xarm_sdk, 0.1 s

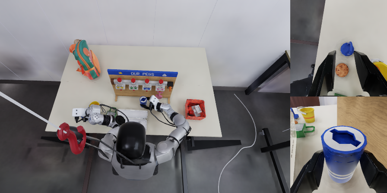R 361 -22 81, 35 90 -24, 93 -36 0, 50. L 220 350 118, 3 62 -78, 99 11 13, 27. Camera -107 -45 1069, 46 1 -89, 4 -100 1
right.set_servo_cartesian([360.6, -21.8, 80.9, 179.1, -76.1, 69.6])
right.set_gripper_position(521)
left.set_servo_cartesian([219.6, 349.9, 118.2, 170.9, -37.5, 101.7])
left.set_gripper_position(282)

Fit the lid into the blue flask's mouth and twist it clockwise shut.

right.set_servo_cartesian([360.5, -22.1, 80.8, 179.1, -76.1, 69.7])
right.set_gripper_position(87)
left.set_servo_cartesian([233.4, 351.3, 104.7, 175.7, -34.9, 95.5])
left.set_gripper_position(281)
